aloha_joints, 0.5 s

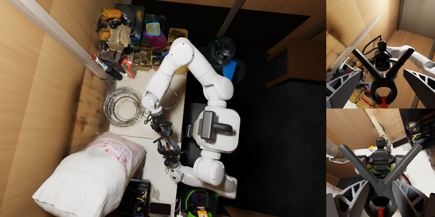R joints 34 -64 -54 -112 112 4 47, 232 74 329, -45 75 -48, 83 16 -54, 35. L joints 135 -69 -98 -116 -62 3 -72, 227 111 332, 45 -75 48, -83 -16 53, 90. Camera 247 69 1360, 3 -15 -99, -99 -17 0
[2.361, -1.206, -1.706, -2.027, -1.086, 0.056, -1.264, 1.00, 0.590, -1.123, -0.935, -1.955, 1.959, 0.064, 0.828, 0.39]

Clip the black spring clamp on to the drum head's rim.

[2.353, -1.185, -1.676, -2.052, -1.092, 0.040, -1.218, 1.00, 0.590, -1.123, -0.935, -1.955, 1.959, 0.064, 0.828, 0.00]
